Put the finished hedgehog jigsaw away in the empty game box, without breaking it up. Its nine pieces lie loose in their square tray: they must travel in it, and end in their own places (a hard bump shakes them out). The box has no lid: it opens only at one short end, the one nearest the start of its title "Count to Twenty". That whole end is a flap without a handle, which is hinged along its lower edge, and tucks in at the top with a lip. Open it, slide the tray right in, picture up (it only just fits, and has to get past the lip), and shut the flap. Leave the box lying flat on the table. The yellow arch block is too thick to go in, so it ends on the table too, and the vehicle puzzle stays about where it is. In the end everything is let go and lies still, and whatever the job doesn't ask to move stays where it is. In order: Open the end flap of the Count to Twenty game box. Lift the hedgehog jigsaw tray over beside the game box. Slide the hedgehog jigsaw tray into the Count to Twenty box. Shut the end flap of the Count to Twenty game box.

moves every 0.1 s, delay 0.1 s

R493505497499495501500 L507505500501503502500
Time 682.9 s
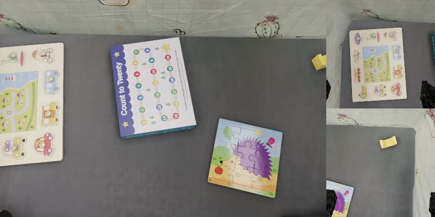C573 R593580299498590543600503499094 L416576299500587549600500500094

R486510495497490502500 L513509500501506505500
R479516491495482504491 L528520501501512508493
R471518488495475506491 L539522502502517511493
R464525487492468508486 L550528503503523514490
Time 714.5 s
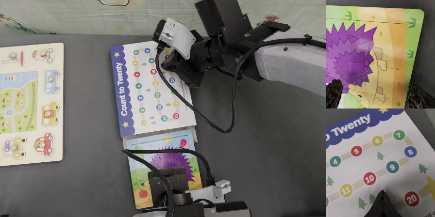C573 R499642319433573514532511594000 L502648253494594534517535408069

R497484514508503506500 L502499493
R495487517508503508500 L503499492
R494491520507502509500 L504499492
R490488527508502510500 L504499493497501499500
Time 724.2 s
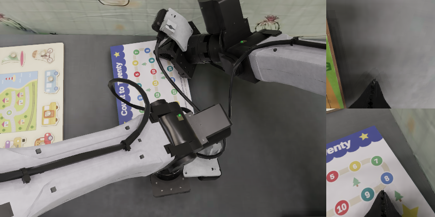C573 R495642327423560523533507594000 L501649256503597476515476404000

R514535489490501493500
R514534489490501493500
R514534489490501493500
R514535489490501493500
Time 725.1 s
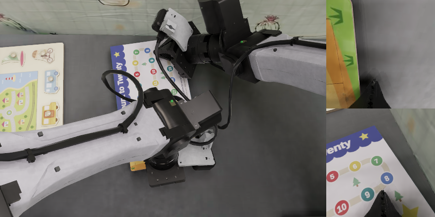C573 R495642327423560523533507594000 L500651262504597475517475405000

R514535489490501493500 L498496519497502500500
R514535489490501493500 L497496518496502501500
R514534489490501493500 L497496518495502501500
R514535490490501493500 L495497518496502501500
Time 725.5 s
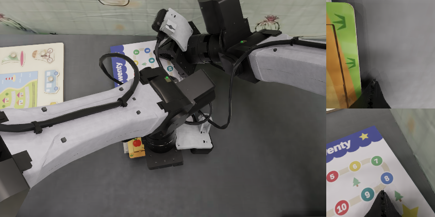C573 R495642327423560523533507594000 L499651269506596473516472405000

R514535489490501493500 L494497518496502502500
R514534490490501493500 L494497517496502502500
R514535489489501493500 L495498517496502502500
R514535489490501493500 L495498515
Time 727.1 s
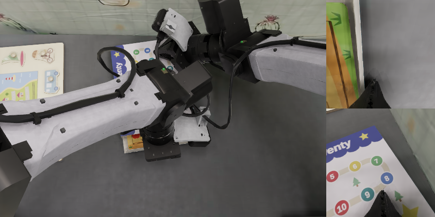C573 R495642327423560523533507594000 L498651272505597477515477404000

R514535489490501493500 L500500496503500502500
R514535489490501493500 L500500496502500502500
R514535489490501493500 L500500496502500502500
R514535489489501493500 L500500496502500502500
R514535489490501493500 L500500496502500502500
R514535489490501493500 L500500496502500502500
R514534489490501493500 L500500496
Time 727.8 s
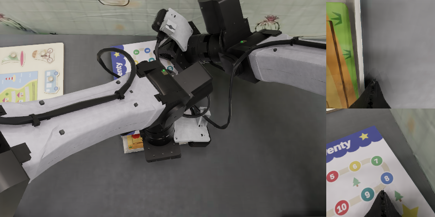C573 R495642327423560523533507594000 L498651272505597478516477404000

R514535489490501493500 L500500496
R514535489490501493500 L500500496
R514535489490501493500 L500497497494500501500
R514535489489501493500 L499495499485500500500
R514535490490501493500 L498494504483500499500
R514535490490501493500 L497494510484500499500
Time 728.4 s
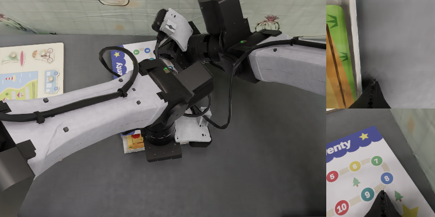C573 R495642327423560523533507594000 L499651272505596473516472405000

R514535489490501493500 L494495512488501499500
R514534489490501493500 L494496516492502500500
R514534489490501493500 L494497520495501501500
R514535489489501493500 L494498522
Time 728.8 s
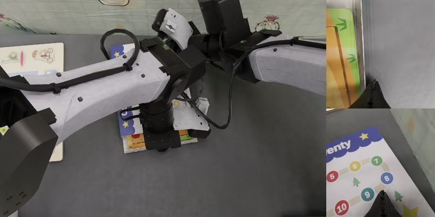C573 R495642327423560523533507594000 L499650272508590457514456411000

R514535489490501493500 L495500518
R514534489490501493500 L495501514506500502500
R514535489490501493500 L497502509510500502500
R514535489490501493500 L497502505513500503500
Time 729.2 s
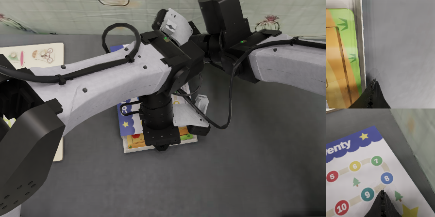C573 R495642327423560523533507594000 L499650272508588454514453413000

R514535489489501493500 L498501504514500503500
R514535489490501493500 L499498506515499503500
R514534489490501493500 L501497504514499502500
R514535490490501493500 L501497502513499502500
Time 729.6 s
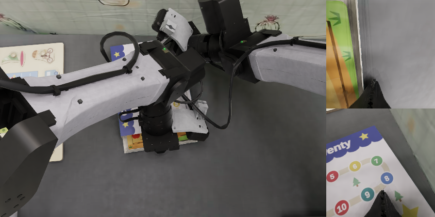C573 R495642327423560523533507594000 L498651271506592462514462409000

R514535489490501493500 L501498499513499502500
R514535489490501493500 L501497499510499502500
R514535490490501493500 L501499500511499503500
R514535489490501493500 L500500503512499504500
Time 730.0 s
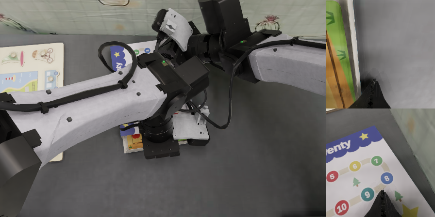C573 R495642327423560523533507594000 L498651271505595470515470406000

R514535489490501493500 L500500503511499503500
R514535489490501493500 L500500503508499502500
R514535489490501493500 L500500503506499501500
R514535490490501493500 L500500503505499501500
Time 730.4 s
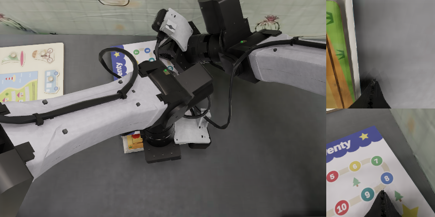C573 R495642327423560523533507594000 L498651271504597476515475404000

R514535490490501493500 L500500503504499501500
R514534489490501493500 L500500503504500502500
R514535489490501493500 L500500503504500502500
R514535489490501493500 L500500503504500502500
R514535489490501493500 L500497501496500500500
R514534489490501493500 L500495498488500499500
R514535489490501493500 L500494503486500499500
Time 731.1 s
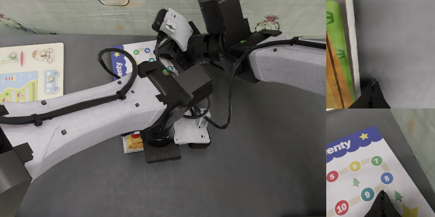C573 R495642327423560523533507594000 L498651270504597475515474405000

R514535489490501493500 L498494508485500499500
R514535489490501493500 L496495512488500500500
R514535489489501493500 L495495512490501500500
R514535489490501493500 L494496515493501501500
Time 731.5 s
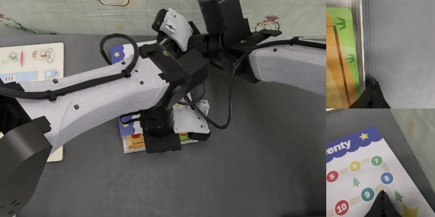C573 R495642327423560523533507594000 L499651272507592462515462409000

R514535489490501493500 L494497518496501501500
R514534489490501493500 L495498514501500501500
R514534489490501493500 L496500509505500502500
R514535489489501493500 L498500505509500502500
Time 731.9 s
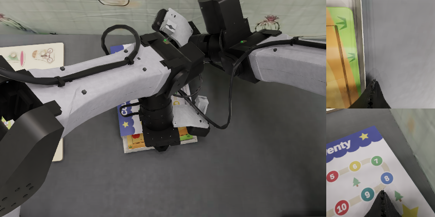C573 R495642327423560523533507594000 L499650272508589455514454412000

R514535490490501493500 L498500501511500502500
R514535489490501493500 L499498501513500502500
R514535489489501493500 L500497501513499503500
R514535489489501493500 L501497500513499503500
